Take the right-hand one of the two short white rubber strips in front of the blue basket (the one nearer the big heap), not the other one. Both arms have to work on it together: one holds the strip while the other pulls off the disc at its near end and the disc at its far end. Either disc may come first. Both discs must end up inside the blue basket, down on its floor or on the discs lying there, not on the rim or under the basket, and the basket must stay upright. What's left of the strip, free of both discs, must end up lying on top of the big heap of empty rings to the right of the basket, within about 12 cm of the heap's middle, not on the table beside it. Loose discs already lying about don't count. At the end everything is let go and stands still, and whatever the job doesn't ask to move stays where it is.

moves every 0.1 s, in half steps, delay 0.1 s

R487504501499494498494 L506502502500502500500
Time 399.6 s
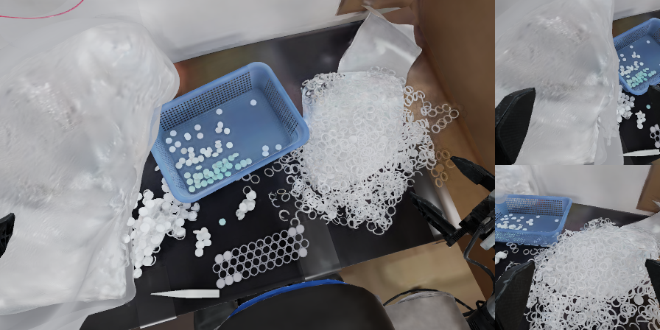C573 R566632285441527576580504560083e569640219 L427595265510561579599495491082e437588200

R477508500495488496494 L510504503500506500500
R469512499493482494500 L513508504500508500500
R467514499494482492500e521480485 L515506506500508500500
R471512498494484492500e523476479 L515506506501506498500
R467508499495482495493 L513506506501506498492
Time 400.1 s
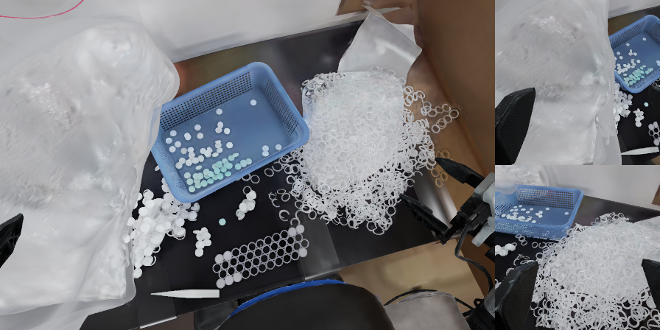C573 R562635285436533569574505567077e570639219 L429596266513561578599495487082e437588200

R464504502497480495493 L515506504502508499492
R463508500497480495500 L515506506502508501495
R465510500496482493500e521480498 L515506506502508501500
R471510500496484493500e522478496 L513504506500508500500
R470508498495482495494 L515504506500508500500
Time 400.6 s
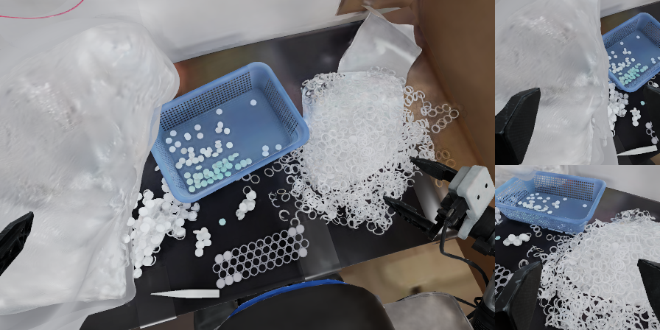C573 R555637285429539559565505576071e574635218 L432598267517561578598495482075e437588199

R466506501497482497494 L515504506502508501500
R465508500497482495500 L517506507502508499500
R465510498495482495500 L517506507502508499500
R473510499495486495500e518486511 L513504504501508498500
R475510501496486493493e521484514 L513504504500508500492
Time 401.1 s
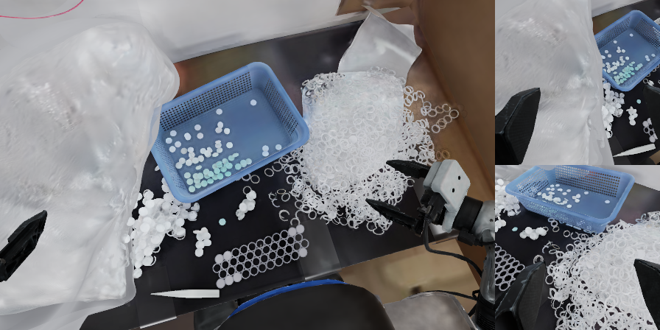C573 R548639285423543547555506584065e578633221 L435599268521560577597495477075e437589199

R469508499495482495493 L513504506502508501492
R466508501495482496500 L517506507502508499500
R467510499493482496500 L517504507502508499500
R473510499495486495500 L513502504501506498500
R473510499495484495494 L513502504500508500500
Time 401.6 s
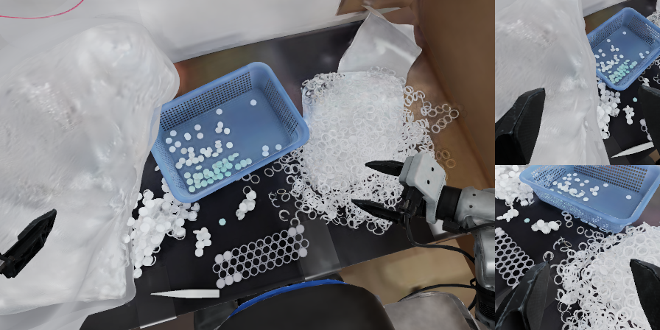C573 R542642285420548536545507589059e581631225 L437600269525560576596494472067e437589199

R471510500496484493494 L515504506502508499500
R470512502496482491500 L517506507502508499500
R473514501495484490500 L519506507502510499500e494510507
R477512502496486493500 L513502506502508501500e493510509
R479512502498486493495 L511506505500506500492
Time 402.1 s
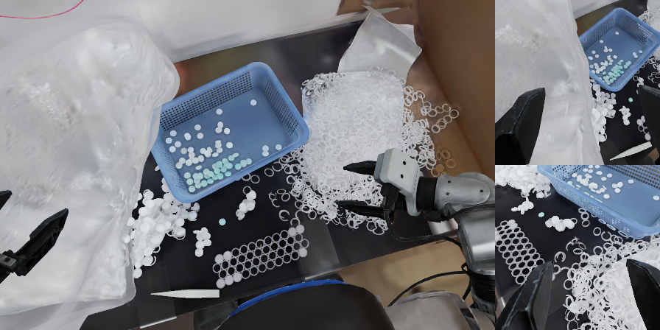C573 R535644284418553523532509594053e583630231 L440601270530559575594494467067e437590199

R477512502498484491495 L512516503494506498492
R474512503499482489500 L517510505499508498495
R472512502497482489500 L519506507502510499500
R482510503498490491500 L515502506502508499500
R483512501498488491495 L513502506502506501500
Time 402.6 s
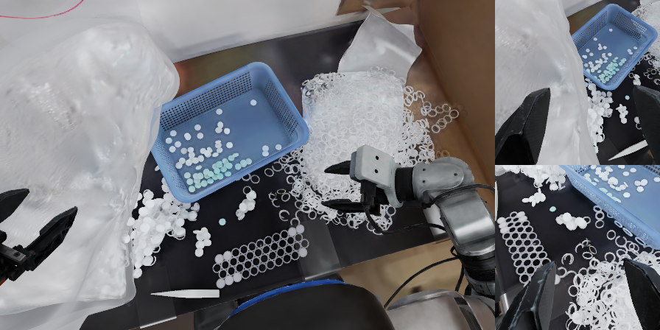C573 R529646283419558510520511597049e584629239 L443603271534560573592494462059e436590200

R478512504501486490495 L515502506502508501500
R474512505503480488500 L519504507501510498500
R476512504501482488500e499484541 L519504507501510498500
R477514502502482486500e496484545 L521506506501510498492
R472512502504480487500 L521506506502510499492
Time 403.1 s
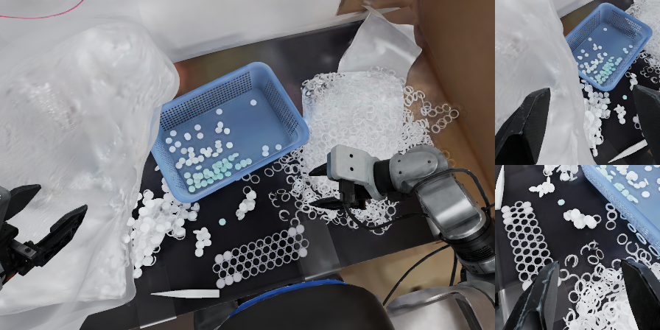C573 R523650283424565499507510599044e583627248 L445605272537560571590494457058e436590200

R469512499501478488500 L523508509502512499500
R480510503501484490500 L519504507502508499500
R482512503504482487494 L519506507502510499500
R479512502506478485494 L521506508501510498500
R476512505509476484500 L524506509502512499500
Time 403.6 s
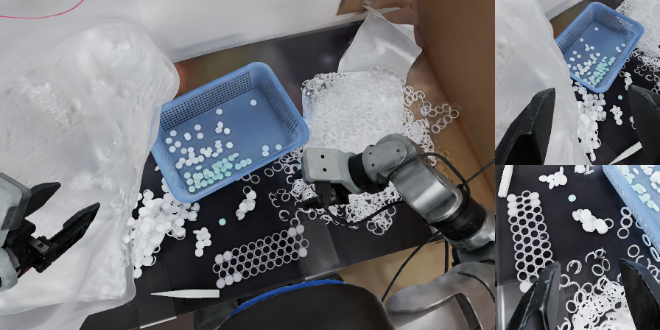C573 R517652282430571487492509599041e580625257 L449607273542559568587494451052e436590201

R476514504509476482500 L526508510502514499492
R474514503512474480500 L526508510502514499492
R478510504511478484500 L523506509501512498500
R478512504511476482500 L524506509501512498495
R476512504514472481500 L528508510502514499500
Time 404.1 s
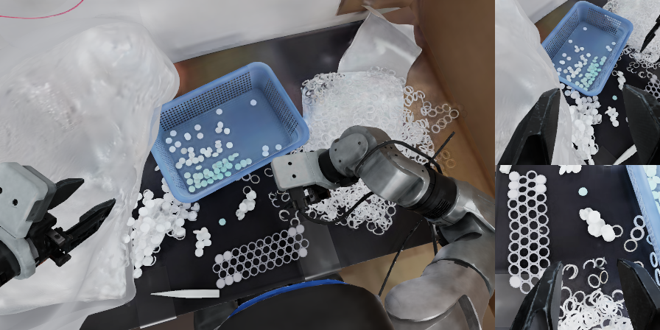C573 R512655281444580479473506596039e574623267 L454609275548559564582494444043e435590202

R482508505513478485500 L523506509502512499500
R486508506515478484500 L524506509503512497500
R481506507520476483500 L526506510503514497500
R483502510518480488500 L523504509502510499500
R485506508516480486500 L523504509502510499492
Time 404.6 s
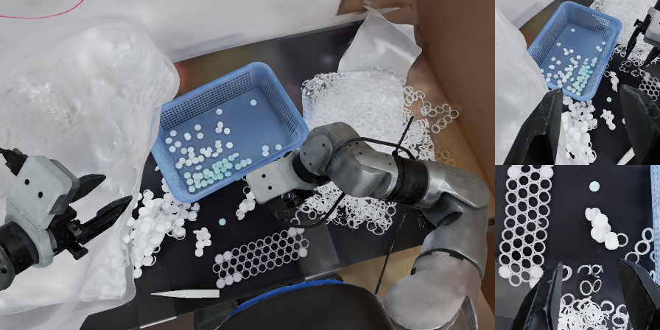C573 R508658280459588477455503589039e567620274 L459612276555559559577493436040e434590205

R483504510519476485500 L524506509502512499492
R482498512520480489500 L523504509503512497500
R487502511518480488500 L521504508503510497495
R485500510518480488500 L521504508502510499500
R480498511520478489500e464470525 L521504508502510499500
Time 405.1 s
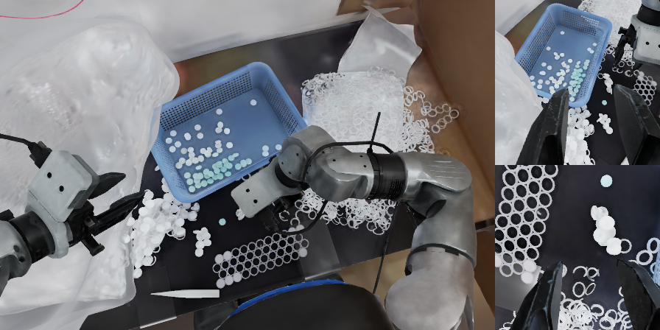C573 R505661280472594479442501581039e560618278 L463614278560558555572492431030e433590207

R482498512520480489500e467470522 L521504508504510499500
R483500508515482490500 L518502509504510499500
R482502503513482491500 L518502509502510499500
R483498510514486494500 L514500508502508501500
R484494514516486494500 L512500508502506499492
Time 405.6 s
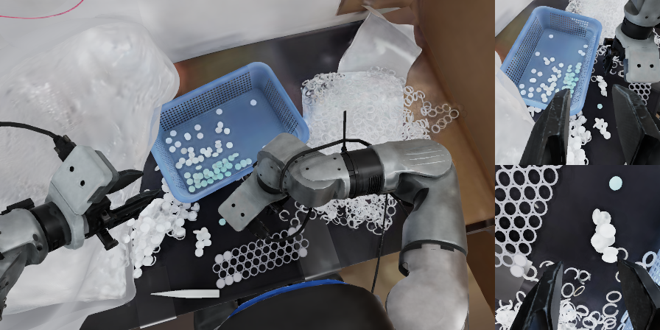C573 R503662279484597484431501572039e554614282 L467616279564558551566492425028e433590210

R484492514514486494500 L510500507504506499492
R484492514514488496500 L510500507504506499500
R484492514514488496500e474474509 L510498507504504499500
R484492514513490498500e476472510 L510498507502504499500
R485492510511490497500 L511498505502504499500
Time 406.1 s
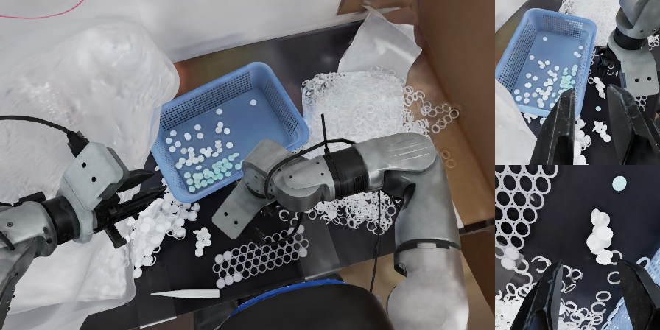C573 R502663280492599490423500564039e548612284 L470617280567557547562492422021e432590213

R488494505506494500500 L507496504
R485492508508492500500 L505496505504504501500
R483490510509492498500 L509496507
R480490511511490497500 L509498507502506499500
R480490513511490497500 L509498507
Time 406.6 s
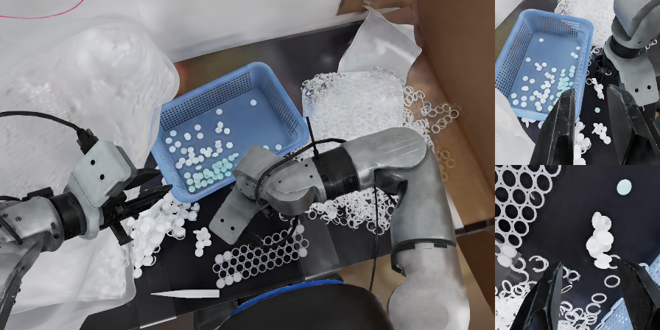C573 R501665279497600492420503560039e545610284 L472618280568558545559492420021e432590214

R484490514513490498500 L509498507502504499500
R482490513513488499500 L510496507504504499500
R482490513513488499500 L509496507504504499500
R484488514510492501500e482478503 L505494505
R485486515510496503500e489480503 L503494505
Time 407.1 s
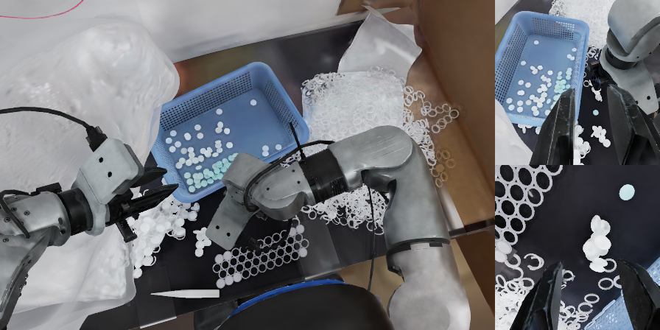C573 R500665279502600497415504553039e541609285 L473619281570557543557492418021e431590216

R489488509 L501494502
R489490509 L501492502
R487488509503500505500 L501492502
R488488507 L501494502
R490492505 L501494502
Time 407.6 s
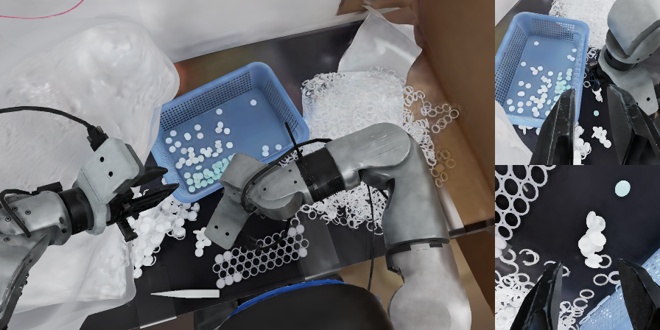C573 R499665280502600499415502552039e540607285 L474619281570557543557492418021e431590216

R495496503 L501496502
hold
hold
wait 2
R502510501
R502524501
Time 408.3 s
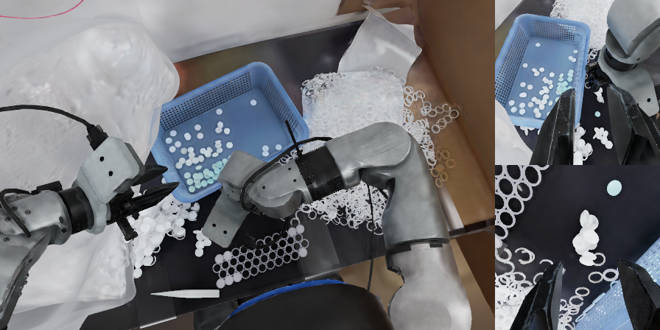C573 R498664281501600499415501552039e540607285 L474619281570557543557493418021e431590216

R504534501
R506536500
R505536504
R503536503
R504530501
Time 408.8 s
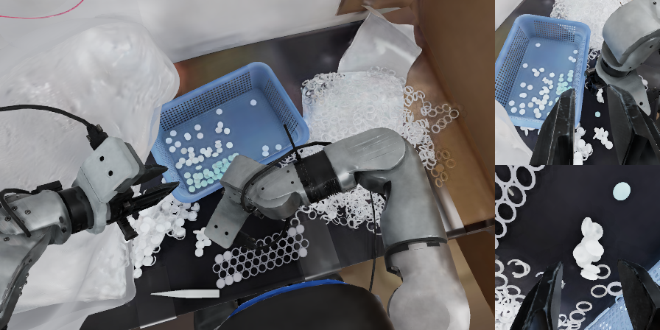C573 R498670280500600498415501553039e540610284 L474619281570557544557493418021e431590216

R503524503
R504522501
R502520501
R504514501
R504510501
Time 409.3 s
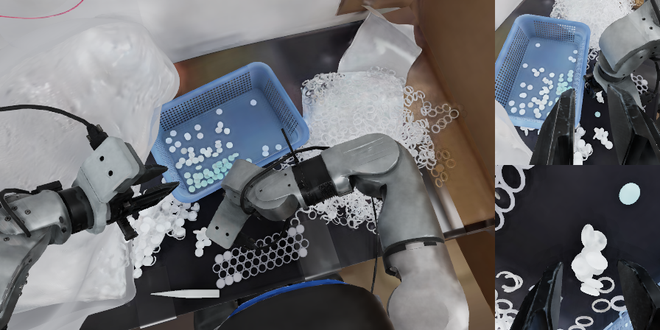C573 R498674281500600499415501553039e540613283 L474618281570557544557493418021e431590216

R504506499
R504506499502498499461
R504504499502498499461
R504504499501498498476
R502504499500498500477
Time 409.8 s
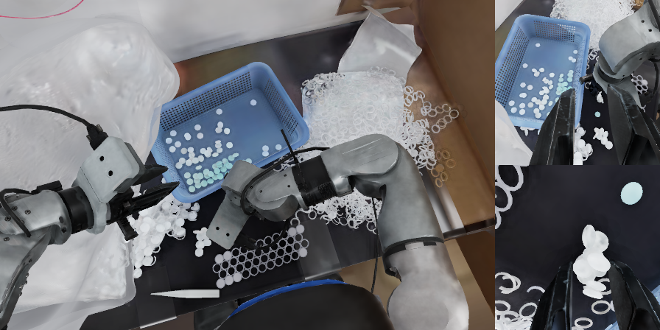C573 R498675281500600499415501552024e539613283 L474618281570557544557493418021e431590216

R502504499500498500477
R502502499501500498477
R502490499
R502478499
R501468498
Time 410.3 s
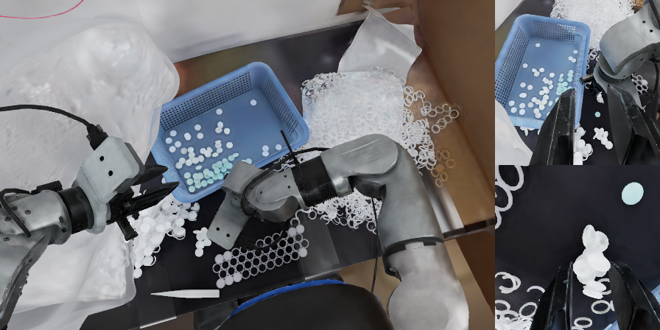C573 R498675281500600500414500552023e539613283 L474618281570557544557493418021e431590216

R498462501
R496460499
R498460499
R497460497
R497466497
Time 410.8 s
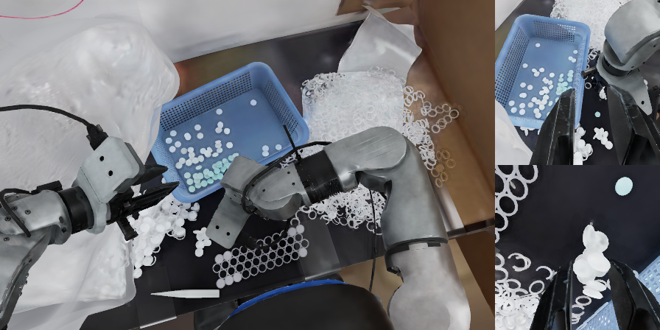C573 R499668281502600501414501551023e540609284 L474618281570557544557493418021e431590216

R496478499
R498486499
R498490501
R498492501
R496492501
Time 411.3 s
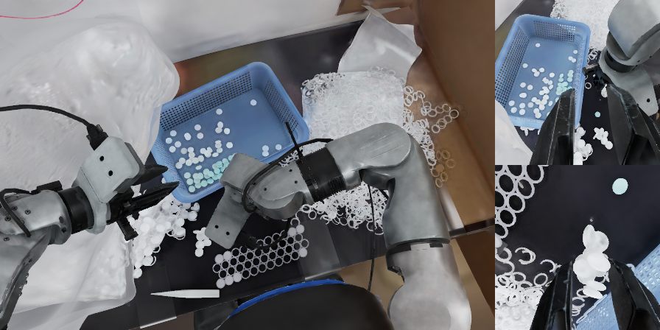C573 R499665281502600500414501551023e540607285 L474618281570557544557493418021e431590216

R496492501
R498494501
hold
hold
hold
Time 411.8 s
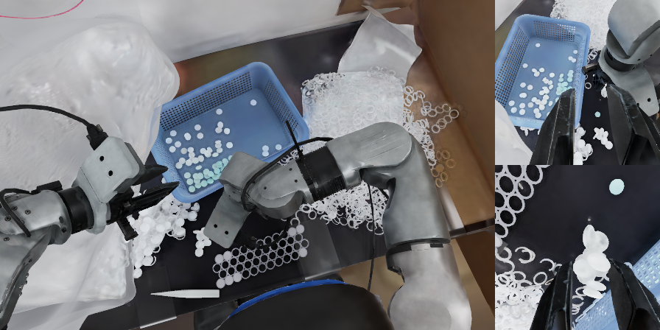C573 R498664281501600500414501552023e541607285 L474618281570557544557493418021e431590216

hold
R501490502492504514490 L506506502
R502480507484510527490 L513512506
R499474504479512536490 L521516506
R492470498479510538490 L523518507
R492466498478510540490 L521520506
R493464502478510540490 L521520506
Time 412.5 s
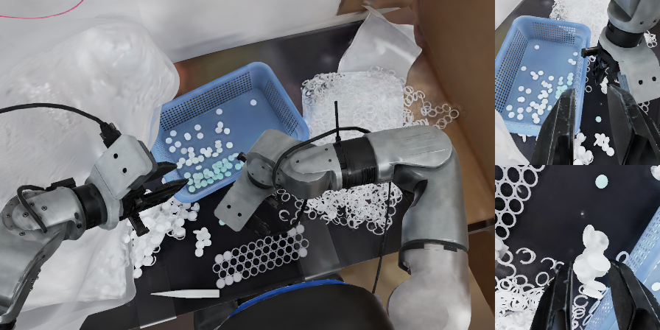C573 R500661283485598491420493560023e551608284 L476620283570556544557494418021e431590218

R491466502478510540490 L521518506
R490466505480510540490 L521518506
R490468505480512542490 L521518506
R491468508478512541490 L521520506
R491470508478512541490 L521518506
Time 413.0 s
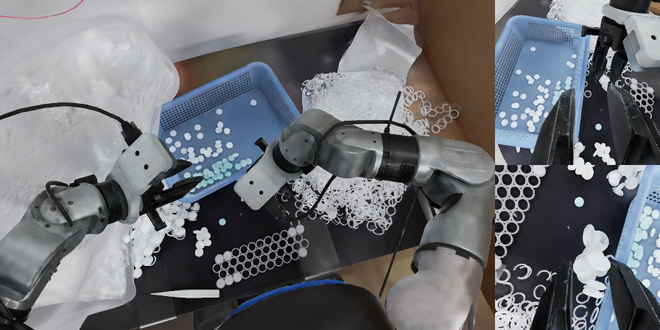C573 R500654285454586478432482571023e564611279 L481625285570556544557493418021e431591223

R491470510480514540490 L521518506
R491472510480514540490 L521518506
R490472512480514540490 L521518506
R492476514478514541490 L519518505
R494478515478514540490e509538476 L519516505
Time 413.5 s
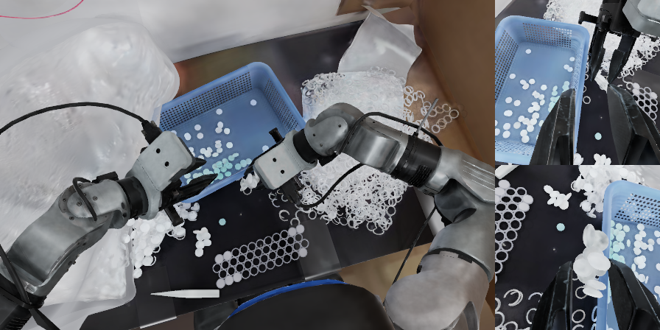C573 R499650287430566472447478582023e570615274 L486628287570556544557493418021e431592227

R495482509486510527490 L513512504
R496482507488508526490 L512510503
R497484510488508526490 L511512505
R496488507485508525490 L513512506
R496486507487508525490 L511510505
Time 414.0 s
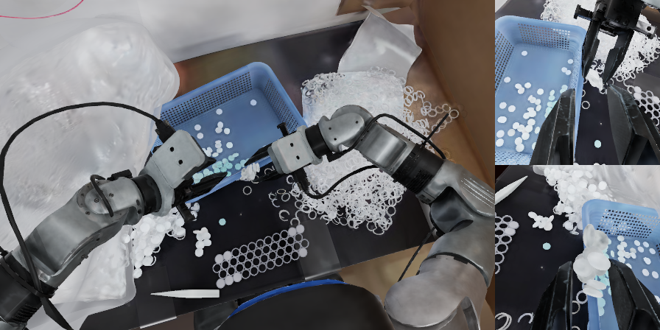C573 R499648290416547473459478588023e571621270 L489631288570556543556493418021e431594230

R496488505487508523490 L510508507
R497490503487508523490 L509508507
R497488503488506521490 L509508505
R497490503490506520490 L507508504
R497490503491506518490 L507506504
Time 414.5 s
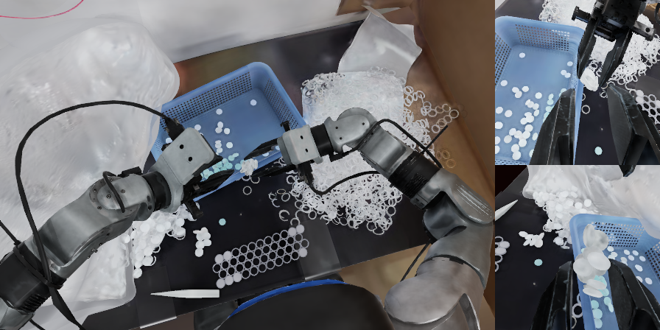C573 R498646292409532475467480592023e570625268 L491633289570557543557493418021e432595233

R498490501491504518490 L507506504
R498490501489504518490 L507506504
R499492502489504516490 L508506502
R500494500492504512490 L504504501
R498494499492504512490 L504504501
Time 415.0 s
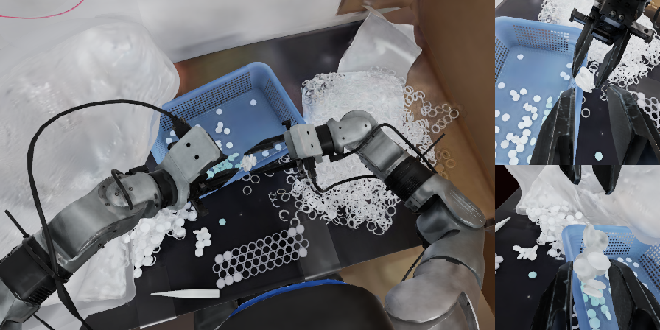C573 R498645293405521477473482595023e569628267 L493634290570557543557493418021e432596235

R498492499491504516490 L505506504
R498492501491506518490 L507506504
R499492502491506518490 L507506504
R499492502491504516490 L507506504
R500492500492502512490 L505504504
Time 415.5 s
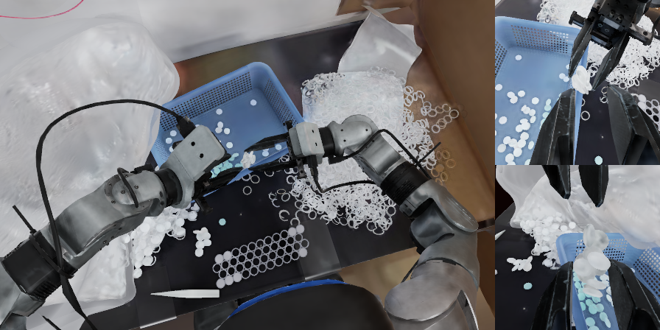C573 R498645294403512480478485596023e568630266 L494635291570556543557492418021e433596237

R499494498495502509490
R499496496496500505490
R497498495
R497498495
R498496493
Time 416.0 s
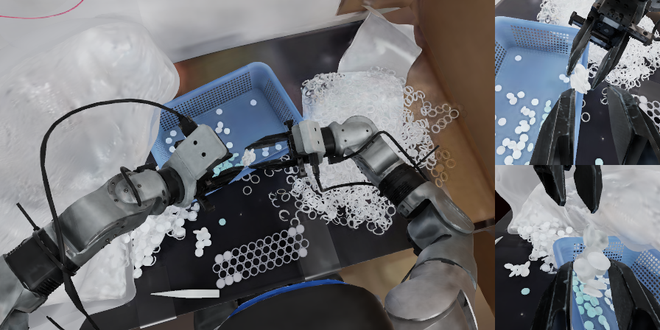C573 R498644295402507482481486597023e567631266 L495636291570556543557492418021e433597238

R500498494
R499500496
hold
hold
hold
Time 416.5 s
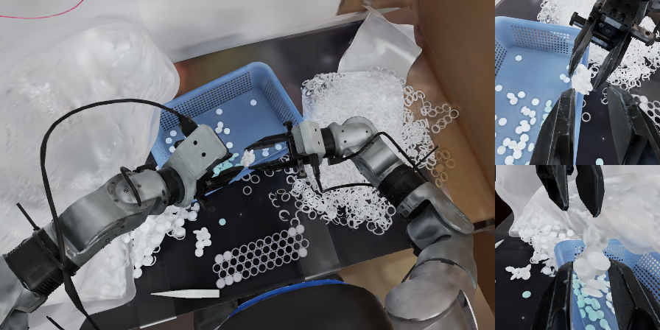C573 R498644295402506481480486597023e567632265 L495636292570557544557493418021e433597238

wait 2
L507506506
L511514512
L513514512
L509512511
L504508507
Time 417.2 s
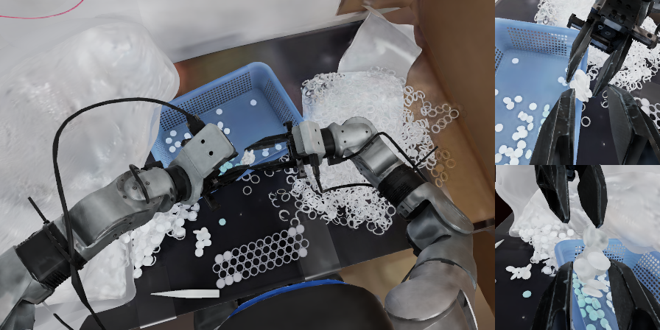C573 R498644295402506481481487597023e567632265 L497637293570556543556493417021e434598240

L503506505
L501504502
hold
hold
hold
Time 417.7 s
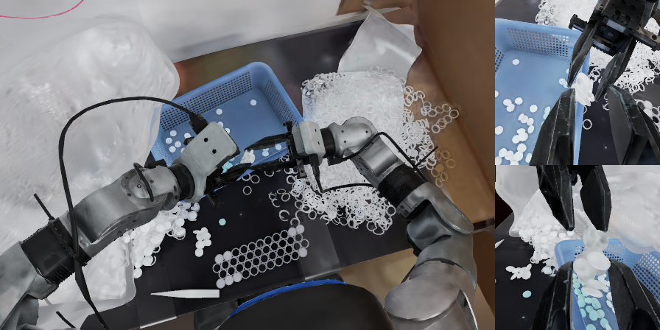C573 R498644295402506481481487597023e567632265 L498638293570556543556493418021e434598241

L500502500498500499480
L500502500498500499480
L500502500500500500492
hold
hold
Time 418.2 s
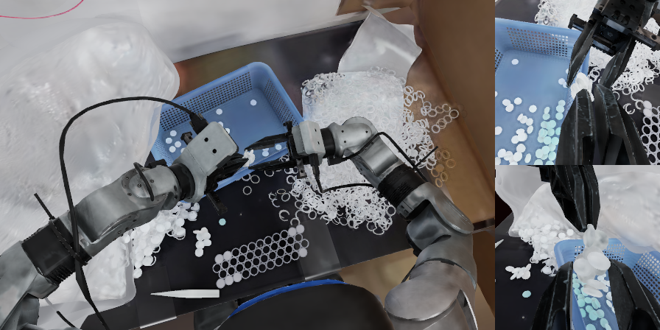C573 R498644295402506481481487597023e567632265 L498638293570556543556493418002e434598241

hold
L499494498
L499488498
L497474495
L497460495
L497468495
L502486494
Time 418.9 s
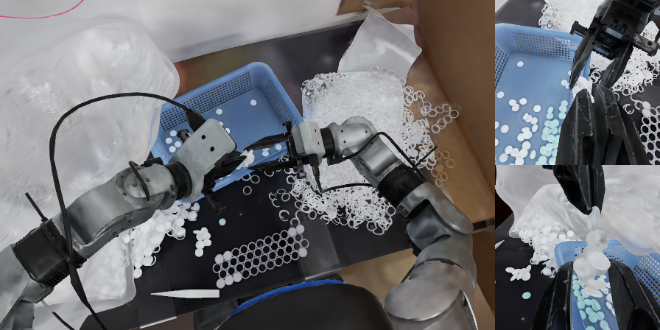C573 R497643294402505481480486597023e567632265 L497634293569557545557494418002e434596240

L503496497
L502496499
L500496500
L502496499
hold
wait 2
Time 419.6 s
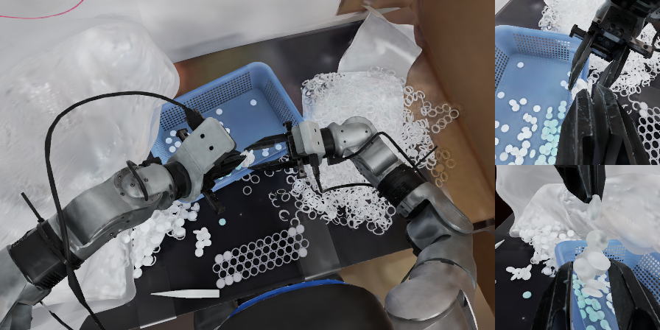C573 R498644294402506481480487597023e567632265 L497633293569557544557494418002e434596240

hold
R508492500493500502490 L496502505498498501500
R518484501486500504490 L493506509494494500500
R525476501479500509490 L493510510492492500500
R525470501478500510490 L492512512491492502500
R518476501483500508490 L493512509493494502500
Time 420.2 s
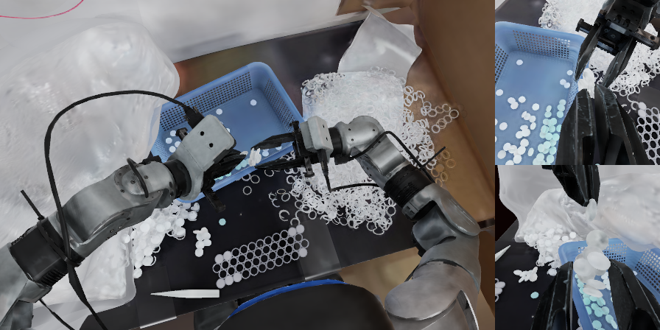C573 R501642295402503481481495598023e569631265 L497634294569558544559491419002e434595241

R520474504483502508490 L493514509493492502500
R520474504481500509490 L491512510493490502500
R524470503478500510490 L490514512491490502500
R524470503478500510490 L490516512491490502500
R524470505471502513490 L489518518489488501500
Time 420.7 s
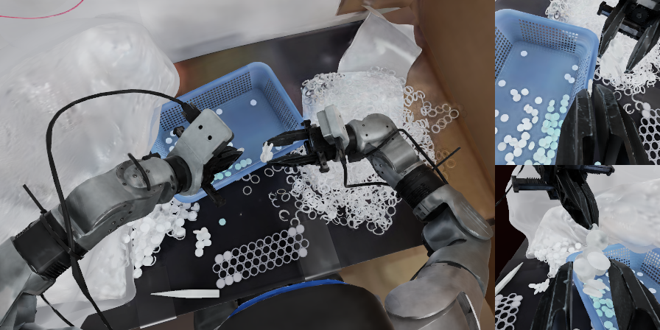C573 R506638295402495482482508598023e572629264 L495636296565561545563488423002e435596242

R521468508465502515490 L486522519487486502500
R515474506472500511490 L489518516489488503500
R510476507470500512490 L487518517489488503500
R506478508465500513490 L486520519487486502500e508516517
R504482507474502511490 L489518516489488501500e505518512
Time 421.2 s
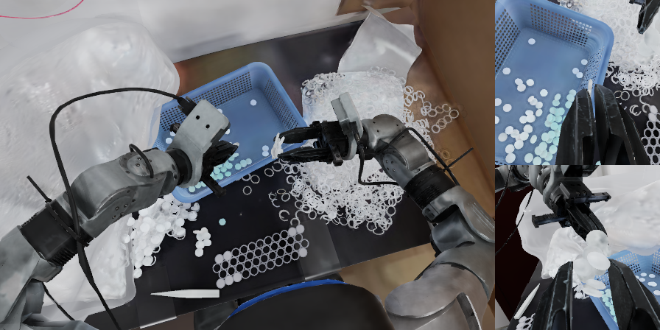C573 R509633296402484485481529594023e574628263 L493640299561566545570483430002e436596245

R502486507476502510490 L489518516491488502500
R500486508474502509490 L493516519493490502500
R497486510470500510490 L495524519491488502500
R495486509470500512490 L490528520489486503500
R493488510470502512490 L489532518489486503500
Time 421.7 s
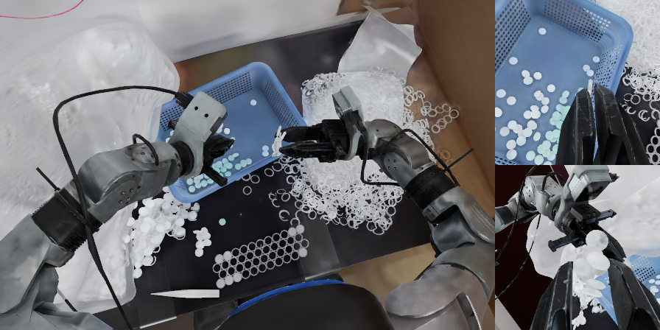C573 R509631298404476490479547586023e574628263 L492644303556570545576480438002e438599248

R493488510470502512490 L489530518489488503500e512528516
R491490510472502511490 L493530517491490502500e510532515
R491492508474500509490 L496524520495492503500
R491492508477500508490 L495522524497492503500
R491494508479500509490 L496528520497492503500
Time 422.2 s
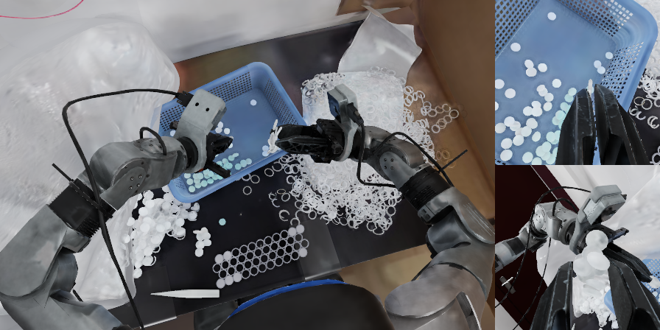C573 R508630299405468497477563574023e573629263 L491651306552574544580476446002e441604252

R489492509479502509490 L497532518495492503500
R489492509476502510490 L495532517495492503500
R490492507476500510490 L497530518495492503500e516532511
R490492505478500510490 L496530515497494503500e516536509
R493494504486500506490e490516493 L492520512
